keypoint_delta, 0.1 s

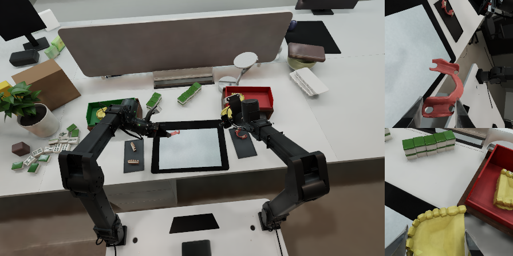R 154 750 548, -36 62 70, 89 0 46, 58. L -121 716 419, 84 54 -2, 48 -76 -43, 33. Camera 887, -1 84 54, 100 2 0

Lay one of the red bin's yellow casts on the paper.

R482502487485497482466497494 L500500500498504502502497498
